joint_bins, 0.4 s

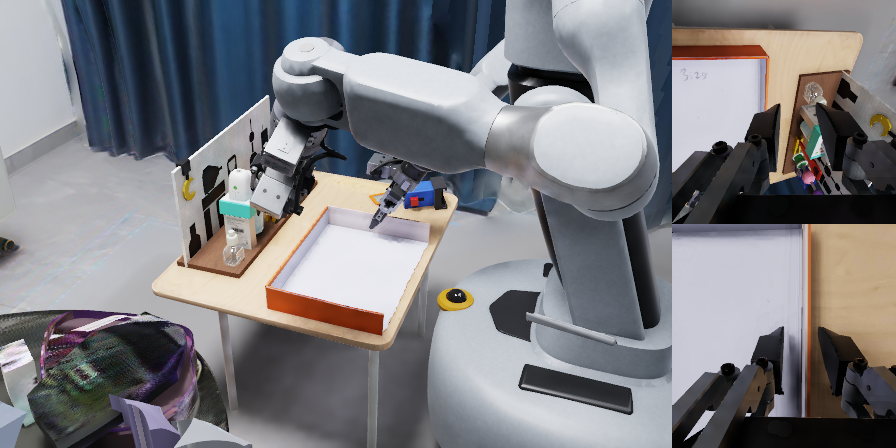R joints -55 63 -38 93 68 -11 59, 319 -57 31, 49 1 -87, 1 -100 -1, 28. L joints 77 -48 -29 -114 -145 -16 -66, 386 271 213, 40 -27 -87, 91 15 37, 30. Camera -54 1102 756, 32 -80 -51, -93 -36 -1

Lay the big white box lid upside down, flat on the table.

130 131 128 120 128 129 123 74 128 128 128 128 128 128 128 78
